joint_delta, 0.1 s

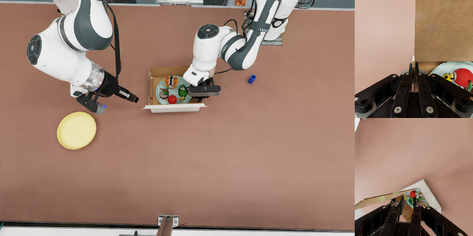R joints 86 31 -68 -111 65 115 21, 528 -148 229, -4 47 -88, -52 -76 -38, 25. L joints -54 23 12 -123 17 156 -62, 469 125 82, 28 1 -96, 5 -100 0, 6. Camera 838 29 927, -32 -1 -95, -2 100 0

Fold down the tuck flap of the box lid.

R420508538541557418572499 L500500500500500500500494
